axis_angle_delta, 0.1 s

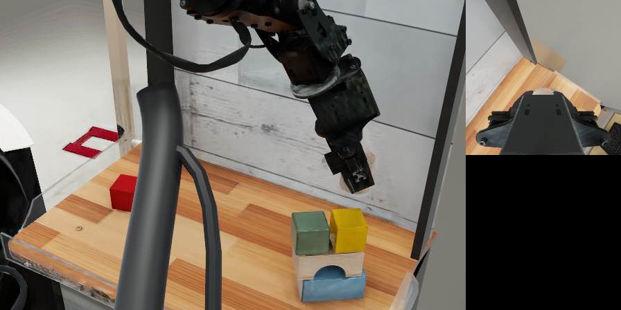R 303 -137 138, 28 -34 -90, -82 -57 -4, 28. Camera -136 -258 436, 74 40 -54, 48 -88 0

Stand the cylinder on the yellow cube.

position: -0.9 -0.2 -1.2; rotation: -0.28 0.96 -0.06 1.8; gripper: 1.7
